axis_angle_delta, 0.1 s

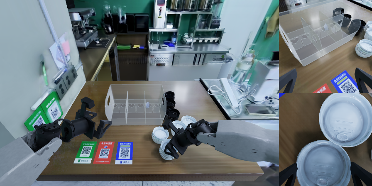R 540 -88 56, 31 40 -86, 77 -64 -2, 80. L 566 218 207, 74 -52 -42, -57 -82 0, 89. Base. Camera 155 60 635, 81 0 -58, 0 -100 0

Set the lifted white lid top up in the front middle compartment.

right position: 0.1 0.0 0.7; rotation: 0.33 -0.94 0.03 0.1; gripper: 7.6
left rotation: -0.39 -0.22 -0.90 0.1; gripper: 8.9
base: 0.0 0.0 0.0
